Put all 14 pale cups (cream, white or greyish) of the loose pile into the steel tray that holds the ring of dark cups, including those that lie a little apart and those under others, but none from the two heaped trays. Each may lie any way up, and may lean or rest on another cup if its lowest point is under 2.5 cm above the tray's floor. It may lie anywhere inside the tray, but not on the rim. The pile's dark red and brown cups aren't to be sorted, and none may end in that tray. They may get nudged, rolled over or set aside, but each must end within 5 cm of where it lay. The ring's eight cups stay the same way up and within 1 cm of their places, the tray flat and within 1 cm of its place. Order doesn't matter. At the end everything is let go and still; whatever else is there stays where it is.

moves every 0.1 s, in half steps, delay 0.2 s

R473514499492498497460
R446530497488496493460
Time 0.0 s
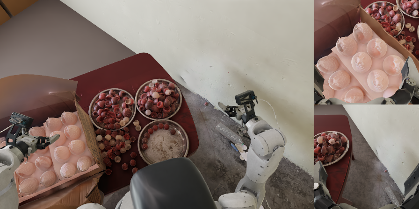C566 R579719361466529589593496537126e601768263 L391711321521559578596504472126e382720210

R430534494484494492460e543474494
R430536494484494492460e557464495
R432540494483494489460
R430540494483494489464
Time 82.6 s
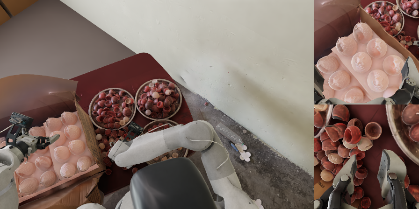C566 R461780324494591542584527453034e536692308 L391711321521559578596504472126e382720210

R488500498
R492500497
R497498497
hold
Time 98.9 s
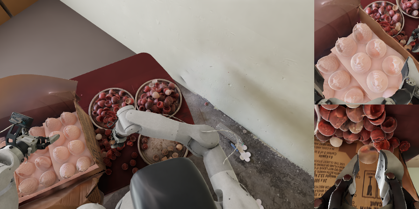C566 R447771322458590486547508412027e548725311 L391711321521559578596504472126e382720210

R569502481506492496490
R568502482505492498490e569480510
R571502481507490498490e573472510
R571502486508490496490
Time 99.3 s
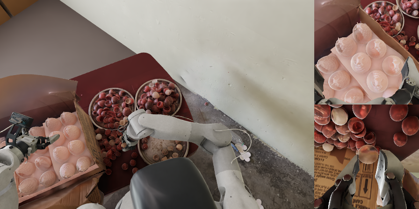C566 R460771318461591487552511416027e561726313 L391711321521559578596504472126e382720210

R569502485508492496490
R571502486508492496490
R569502487507492498490e568470495
R569502498507490498490e567464492
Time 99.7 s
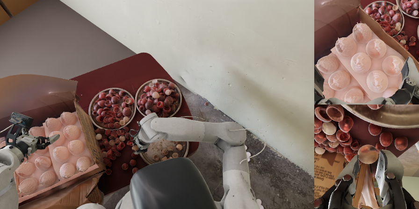C566 R474771315463592489557514419027e575722314 L391711321521559578596504472126e382720210

R576502509508490495490
R571502511508492496490
R564516513507492498490
R558530517507492498490e552492481
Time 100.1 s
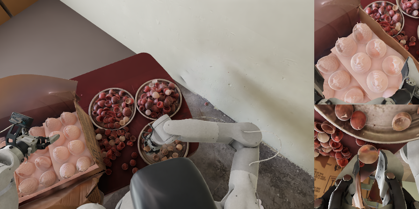C566 R488771315465593492563517424027e587718312 L391711321521559578596504472126e382720210

R548532513505494498490e540490485
R525534507504496495490
R500536500503496499490
R491534495
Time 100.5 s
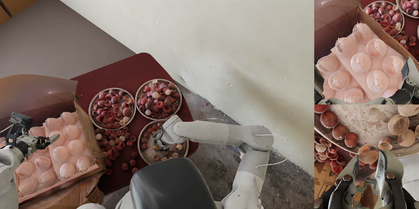C566 R498776318466594495566520428027e596717309 L391711321521559578596504472126e382720210

R493530495e490500503
R494524498501498498490e492492505
R499518502
R497514501
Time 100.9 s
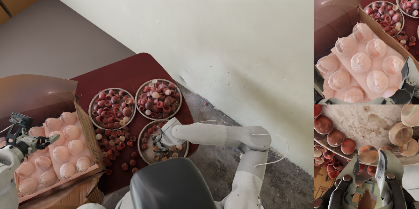C566 R497782318466594495568520429027e595719309 L391711321521559578596504472126e382720210

R498514499
R497516497
R496516499e493488506
R498512499e493482506
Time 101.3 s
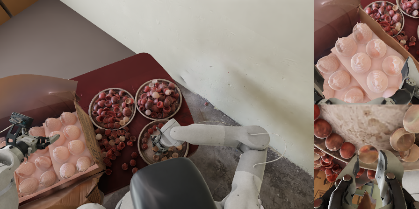C566 R496784318467594496568521430027e594719309 L391711321521559578596504472126e382720210

R503506503
R501504503
hold
hold
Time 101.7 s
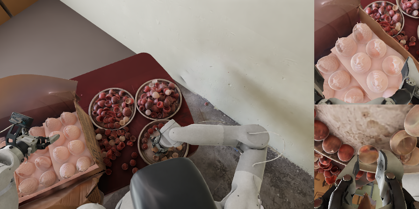C566 R496786318467594495568520430026e594718310 L391711321521559578596504472126e382720210

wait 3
R500500500500498500514
R500500500500498500509
R500500500500500500507
hold
hold
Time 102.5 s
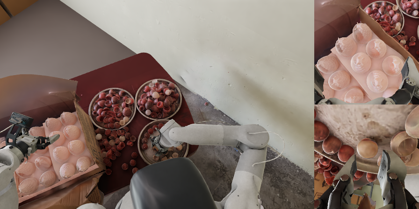C566 R496786318467594495569520430035e594718310 L391711321521559578596504472126e382720210

hold
R485472505502500501500
R468442512504500501500
R444452520509500505500
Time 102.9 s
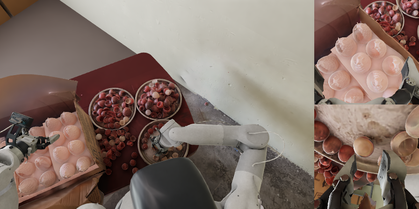C566 R495786318467594495569520430035e593717310 L391711321521559578596504472126e382720210

R430478521511502506500
R428496516507502505500
R426496516507502505500e439492516
R425496517506502507500e440492512
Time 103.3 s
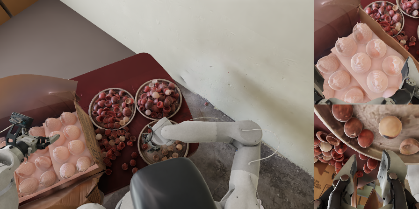C566 R484779321465594500568525431035e584714313 L391711321521559578596504472126e382720210

R428496516509500505500
R430496517509502505500
R427498514507502505500
R426496516506502507500
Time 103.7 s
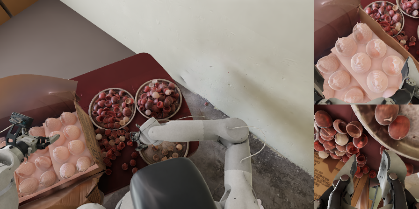C566 R470778324461592505566532432035e572714315 L391711321521559578596504472126e382720210

R426496516506502507500
R426496516506502507500
R426496516506502507500
R428494516507502505500
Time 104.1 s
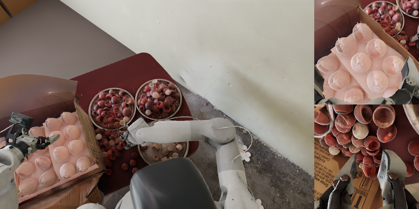C566 R455778327458590510564537433035e560715315 L391711321521559578596504472126e382720210

R426496516507502505500
R431496513506502507500
R458498510
R467498509503502503500
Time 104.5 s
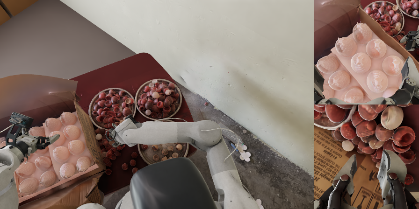C566 R440777330455588515562543435035e547715313 L391711321521559578596504472126e382720210

R466498511
R464500504504500501500
R474500507
R479502505
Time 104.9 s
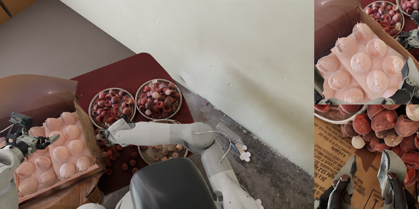C566 R433776331453586517561546435035e540715311 L391711321521559578596504472126e382720210

R483500506501502503500e486510493
R486502503e489512494
R487500500
R489498502
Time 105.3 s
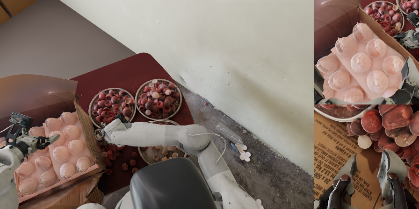C566 R429777332452586519560548436035e536716309 L391711321521559578596504472126e382720210

R488498504502500501500
R488498504
R493500502
R497500501
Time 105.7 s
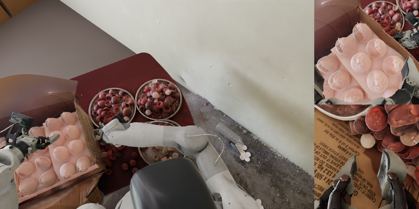C566 R426776333452586520560548436035e534716308 L391711321521559578596504472126e382720210

hold
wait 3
R492516505490496505500
R484528509480494508500
R488532515479496505500
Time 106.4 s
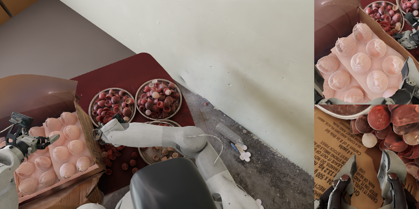C566 R425776333451585518560548436035e533717307 L391711321521559578596504472126e382720210

R494520511486498503500
R495516509
R492516504
R492516499
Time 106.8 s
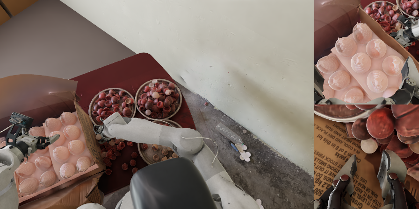C566 R423781334447585507560543433035e530719306 L391711321521559578596504472126e382720210

R493514502
R495512502
R495512502
R496512501
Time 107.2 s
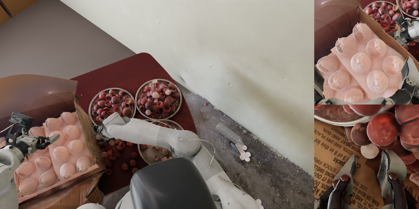C566 R421784335447585506560543433035e528720304 L391711321521559578596504472126e382720210

R496512501
R497506501
R500506500
R503506499
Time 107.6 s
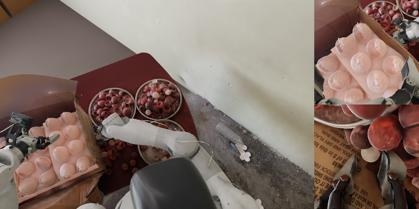C566 R420785335447585506560543433035e526720303 L391711321521559578596504472126e382720210

R503506499
R501506498
R501506498
R503506499
R503506499
R501506498
R501504498
R503506499
R503506499
R501506498
R503504499501500498466
R503504499501500498466
R520466497502502501477
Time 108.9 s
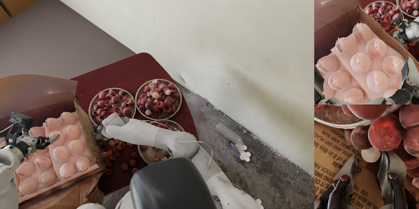C566 R420785335448585506561542433029e527720303 L391711321521559578596504472126e382720210

R541430492500502500478
R529440498501498503478
R505472498
R499496497
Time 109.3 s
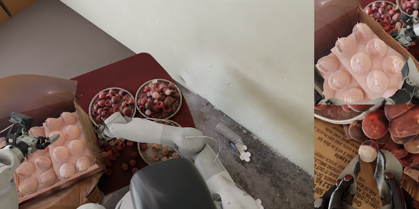C566 R425779334448585507560542432023e532719307 L391711321521559578596504472126e382720210

hold
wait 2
R529488498499502497490
R557478495499504497490
R557474495499504497490
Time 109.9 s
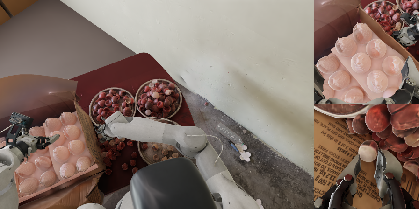C566 R426777334448585507561542433023e535717308 L391711321521559578596504472126e382720210

R559484490499504497490
R565492490499506496490
R570498494498506495490
R567496491498504495490
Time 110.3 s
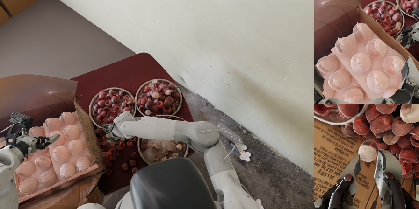C566 R439774333451587508559540430023e547717313 L391711321521559578596504472126e382720210

R571496492498506495490
R567496491498506495490
R569498491499506496490
R571498492499506496490
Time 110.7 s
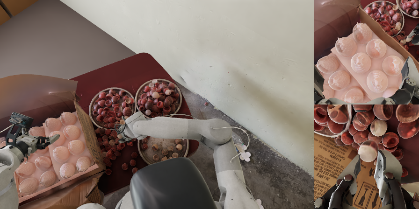C566 R453774332455589509557537426023e559716315 L391711321521559578596504472126e382720210

R569500491498506493490
R569500491498506493490
R574500491498506495490
R573500493498506495490
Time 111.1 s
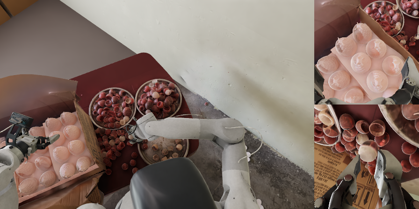C566 R467774331458590510555534423023e571715315 L391711321521559578596504472126e382720210

R571500492498506493490
R571500492498506493490
R570500494498506493490
R570508494498506495490e556508482
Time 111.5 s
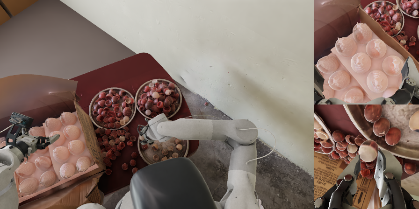C566 R481774330463592511552531420023e583714314 L391711321521559578596504472126e382720210

R569514493498506495490e554512479
R562516493498506495490
R536510494
R510522497
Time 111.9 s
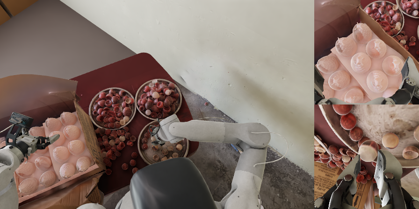C566 R495775329467594511549528417023e593715310 L391711321521559578596504472126e382720210

R496532501499500497490
R494536500
R496528501499502497490
R498524499
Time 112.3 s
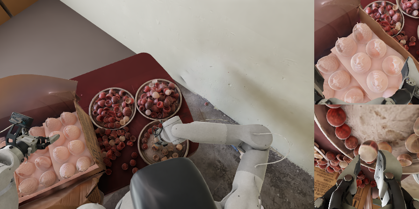C566 R498779329468594511549527417022e595716309 L391711321521559578596504472126e382720210

R497518501
R497516501
R496514499
R498514499
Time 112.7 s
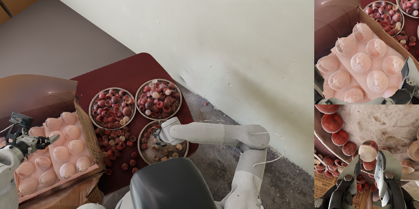C566 R497783330469594512548526417022e594718310 L391711321521559578596504472126e382720210

R498514499498502499490
R498512499
R499508497
R500504500
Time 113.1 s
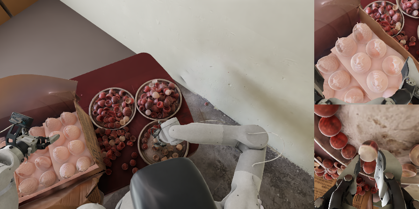C566 R497786330469594511548526416022e593719310 L391711321521559578596504472126e382720210

hold
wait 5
R500500500500500500514
R500500500500500500513
R500500500500500500511
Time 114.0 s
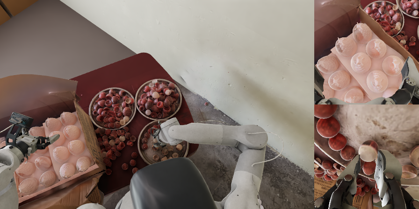C566 R497786330469595511548525416023e593719310 L391711321521559578596504472126e382720210

hold
hold
hold
hold
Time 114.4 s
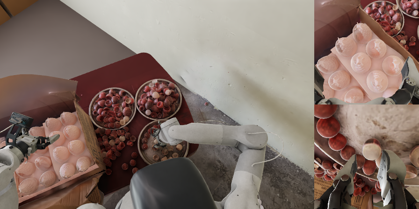C566 R497786330469595511548525416034e592719310 L391711321521559578596504472126e382720210

R488474493
R475448487
R448454490502502501500
R433480492502504501500
R440496491
R439498493497504501500
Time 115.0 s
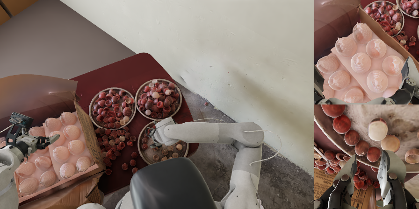C566 R490780328470595512547525415034e587717312 L391711321521559578596504472126e382720210

R433498492
R437498492499504502500
R439498493
R439498493498504499500e437492503
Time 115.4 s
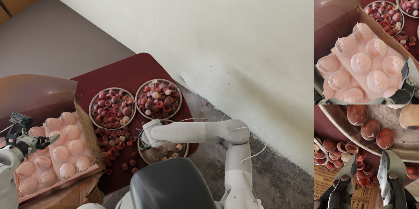C566 R477780326469595511545525414034e574717315 L391711321521559578596504472126e382720210

R441498491
R467498498500504500500
R475500499
R473500499
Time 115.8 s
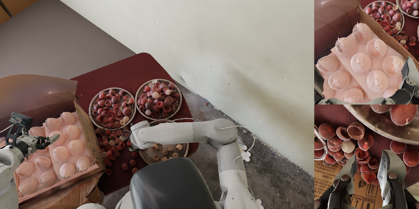C566 R465780324470595511543524413034e563717315 L391711321521559578596504472126e382720210

R472502496
R477502498498502499500
R482502498
R486500497
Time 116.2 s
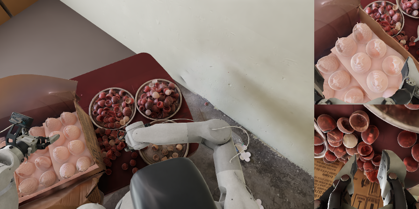C566 R460780324469595512542524413034e558717315 L391711321521559578596504472126e382720210

R488500498500502500500
R490500498
R490500498
R489500500
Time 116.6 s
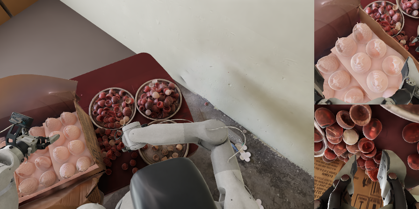C566 R457780323469595511541524412034e554717314 L391711321521559578596504472126e382720210

R494500500
hold
hold
hold
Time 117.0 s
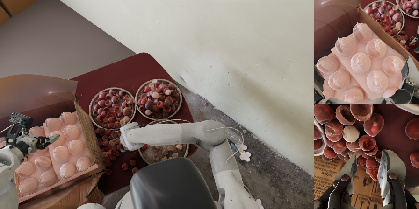C566 R455780323470595512541524412034e552717314 L391711321521559578596504472126e382720210

hold
R495516502
R490528505
R489532502
R490526503500502500500
R493522502
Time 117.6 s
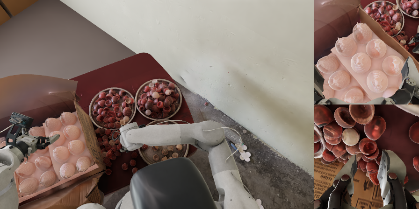C566 R454783324470595512541524412034e551718314 L391711321521559578596504472126e382720210

R496512501
R497510501
R495510502
R497512501
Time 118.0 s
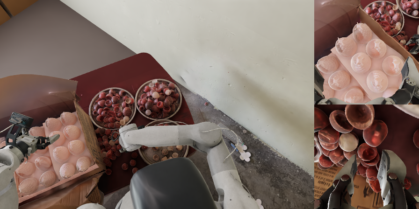C566 R453787324470595512540524412034e550720313 L391711321521559578596504472126e382720210

R496512501
R496512501
R497512501
R500506500
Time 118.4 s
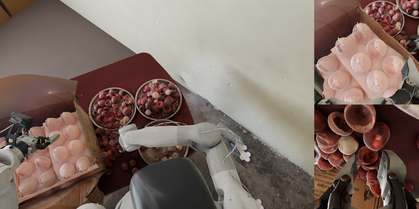C566 R452789325470595512540524412034e549721313 L391711321521559578596504472126e382720210

hold
hold
hold
R498500499500500500467
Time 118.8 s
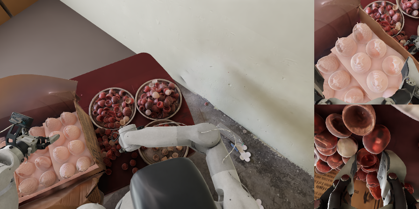C566 R452790325470595512540524412034e549721313 L391711321521559578596504472126e382720210

R498500499500500500467
R500502500500500500470
R500502500500500500471
R500502500500500500471
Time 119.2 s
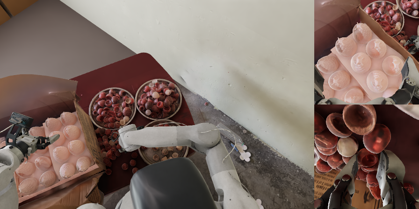C566 R452790325470595512540524412030e549721313 L391711321521559578596504472126e382720210

R503490497
R508478496
R505480498
R499488502
R499494502
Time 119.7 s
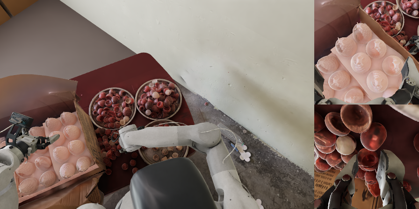C566 R453788324470595512540524412030e549721313 L391711321521559578596504472126e382720210

R499496502
R499496502
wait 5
R514482484
R526466469
R518484475
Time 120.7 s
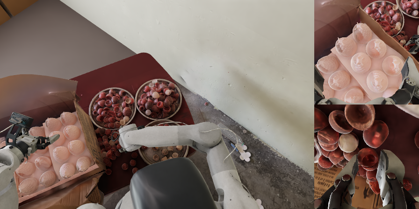C566 R453787324470595512540524411030e550720313 L391711321521559578596504472126e382720210

R507510488
R504524495
R502522494
R502518494
